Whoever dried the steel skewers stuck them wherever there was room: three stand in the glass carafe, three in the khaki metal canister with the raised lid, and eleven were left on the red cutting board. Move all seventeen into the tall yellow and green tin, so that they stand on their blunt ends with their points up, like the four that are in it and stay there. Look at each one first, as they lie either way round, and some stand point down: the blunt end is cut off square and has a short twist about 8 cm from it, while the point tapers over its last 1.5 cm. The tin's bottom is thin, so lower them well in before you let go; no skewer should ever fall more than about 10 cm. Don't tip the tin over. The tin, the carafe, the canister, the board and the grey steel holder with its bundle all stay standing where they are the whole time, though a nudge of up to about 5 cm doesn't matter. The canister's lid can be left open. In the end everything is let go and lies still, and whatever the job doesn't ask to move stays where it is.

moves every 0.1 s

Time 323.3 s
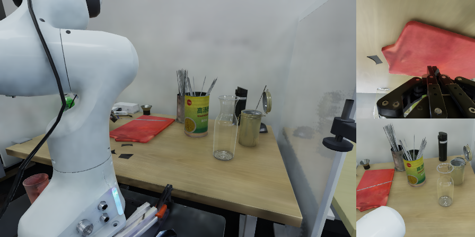C519 R418582482568573500501499600004e418461398

R497524505499495500497
R497521504500496500497
R498518504500496500497
R498515503500496499497
R499514503500496499497
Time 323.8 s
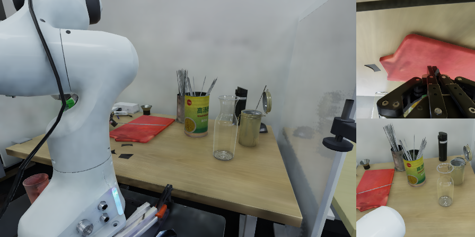C519 R418588483568573500500500600004e417465400

R499514503500496499497
R498514503500497500497
R498512503501497500497
R498509503501497500497
R499506502500497500497
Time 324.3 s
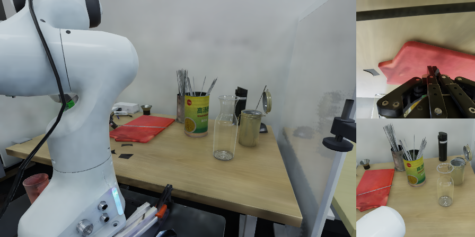C519 R417591483568573500500500600004e417467401

R499505502500496500497
R499504502500496500497
R500504501500496500497
R501503500500497499497
R501502499
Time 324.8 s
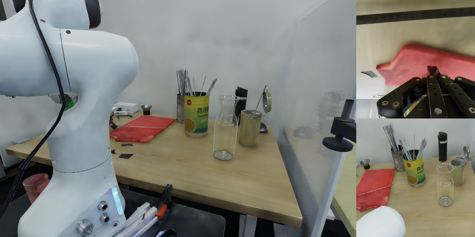C519 R417592484568574501499500600004e416468401

R502501498
R501500498
R502499498
R502498499
R502498499
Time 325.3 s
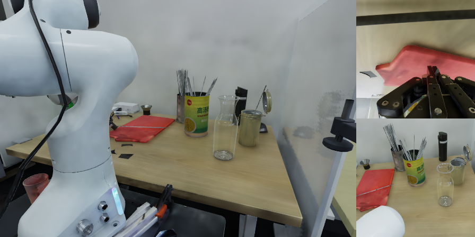C519 R417593484568573502497500600004e416468401

R501498499
R500498499
R500498499
R500498499
R500498499500500501516
R500498499500500501516
R500494499500500500515
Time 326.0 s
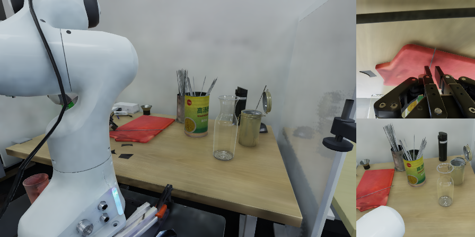C519 R417592484568573502497500600017e416467401

R500490499500500500506
R513484500499500506500
R525480500499500511500
R532479499499501514500
R541483497498501517500
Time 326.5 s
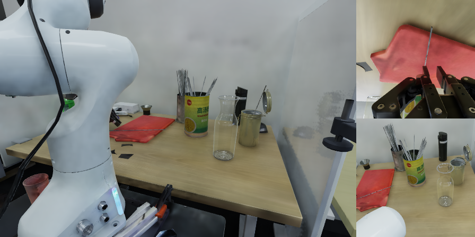C519 R423587486562578504495499600020e422460399

R544488494498502519500
R540494492498502519500
R540498491498502520500
R538501492498501520500
R536502493498501519500
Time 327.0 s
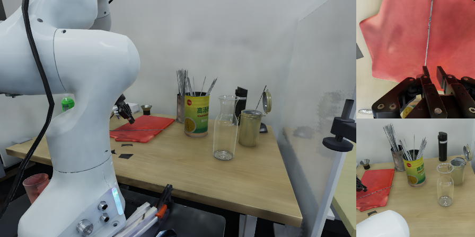C519 R441585486543590503496499600020e437450396

R537501495498501520500
R538501496498502520500
R536501498498502519500
R538501499498501519500
R535501500499501519500
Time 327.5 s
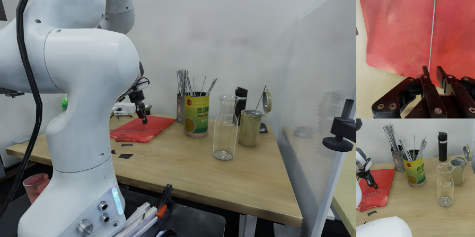C519 R458585485522598501496500600020e451446394

R531502501499501518500
R522501501499501514500
R513506502499501511500
R505511503499501509500
R501514503499501508500
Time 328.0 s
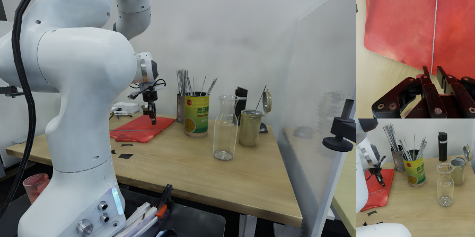C519 R469586484509600500496500600020e461446393

R501516504500502507500
R501517505500502507500
R502516506500502506500
R502515506499502506500
R502514507499502506500
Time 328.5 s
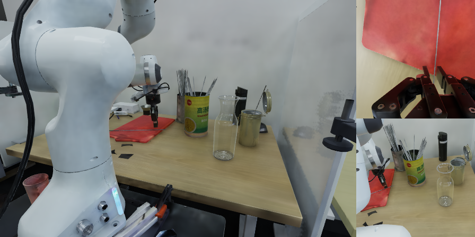C519 R471589483505600500495500600020e464447394

R501513508499502506500
R499511509500502505500
R498509510500502504500
R496508511500502504500
R496507511500502503500
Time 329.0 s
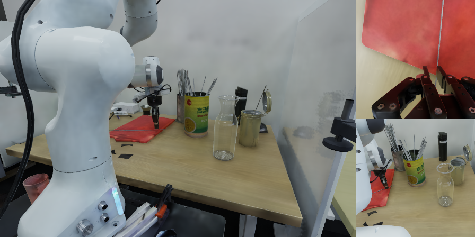C519 R472591482503600500495500600020e465448394

R496507511500502503500
R497507510500502503500
R498506509500502503500
R499505507
R500503504
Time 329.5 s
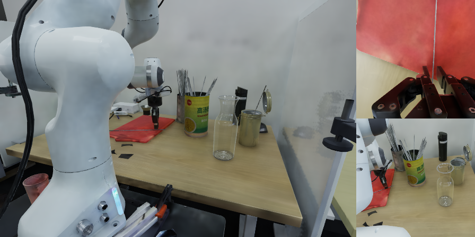C519 R471592485500600501497499600020e466450396

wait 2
R499498498
R500498498
R500498497
R501498497
R501498497
R501498498
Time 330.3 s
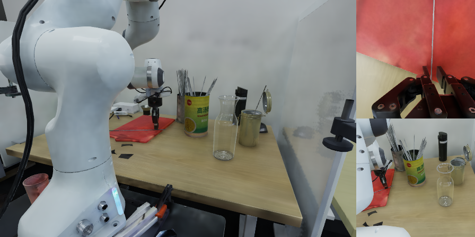C519 R471593486500600501497499600020e467451396

R501498498
R500498498
R500498499
R500500501
R500503502500498500500
R500506503
R500508503
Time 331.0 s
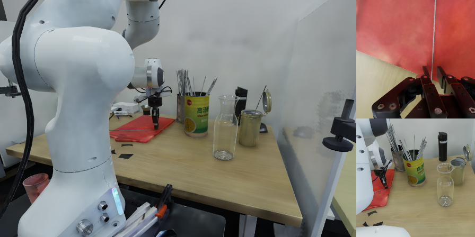C519 R471593485500600500496500600020e467451396

R500510503
R500511503
R500512503
R500511504
R500510505
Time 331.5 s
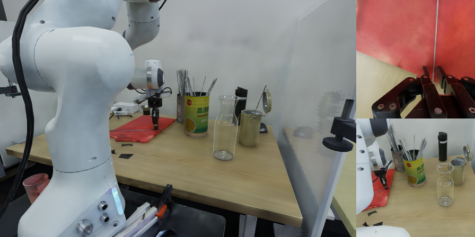C519 R471594485499600499496501600020e467451397

R501509505
R501508506
R501508505
R501507505
R501507505
R501505504
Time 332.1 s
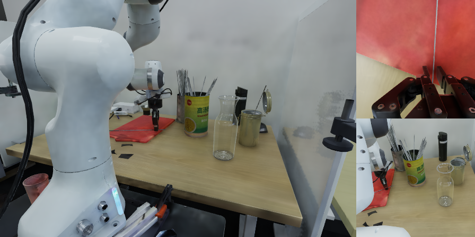C519 R471596485499600499496501600020e467452398

R501503504
R501501503
hold
hold
hold
